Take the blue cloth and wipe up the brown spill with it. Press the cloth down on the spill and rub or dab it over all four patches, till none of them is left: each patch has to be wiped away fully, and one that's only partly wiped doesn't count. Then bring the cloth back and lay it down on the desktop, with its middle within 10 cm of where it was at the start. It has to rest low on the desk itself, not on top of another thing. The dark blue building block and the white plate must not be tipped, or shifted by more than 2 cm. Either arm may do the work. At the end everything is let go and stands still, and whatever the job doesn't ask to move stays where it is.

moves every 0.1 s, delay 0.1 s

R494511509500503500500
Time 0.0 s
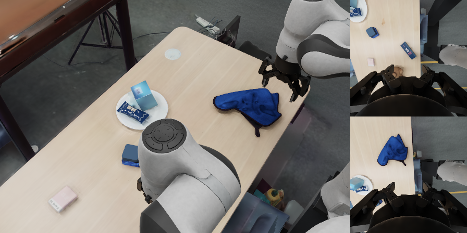C553 R578696423500600499576499436085e667610348 L495693328499600503578502437085e587611251

R489521518500506500500
R489522518500505500500
R489519517500506500500
R488517518501507500500
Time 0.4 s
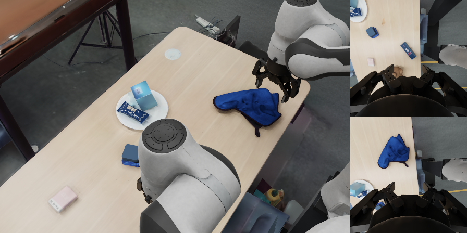C553 R574704429500600499571499429085e659607354 L495693328499600503578502437085e587611251

R486523521500507500500
R485527523500507500500
R485523522500507500500
R487522520500507500500
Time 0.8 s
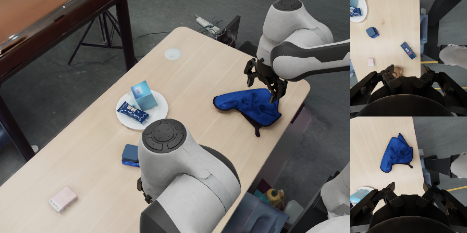C553 R569714438500600499563499422085e648604363 L495693328499600503578502437085e587611251

R486524521500507500500
R485525522501507500500
R486523521500507500500
R486523521500507500500
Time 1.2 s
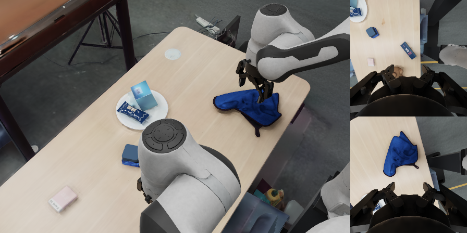C553 R563724446500600499555499416085e637603374 L495693328499600503578502437085e587611251

R486523522500507500500
R486524521500507500500
R486525521500507500500
R486524522501508500500
